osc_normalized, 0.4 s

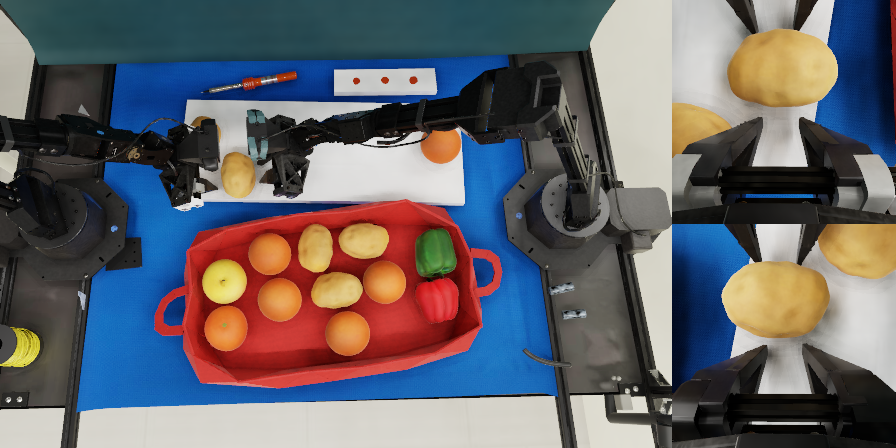R 107 107 35, -4 67 -74, 99 10 4, 34. L 91 200 42, 9 -45 -89, -99 -10 -5, 35. Camera -300 -30 977, 30 -1 -95, -2 -100 0

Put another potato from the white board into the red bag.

[-0.012, 0.082, 0.082, 0.000, 0.000, 0.000, -0.07, 0.012, -0.079, 0.041, 0.000, 0.000, 0.000, -0.08]
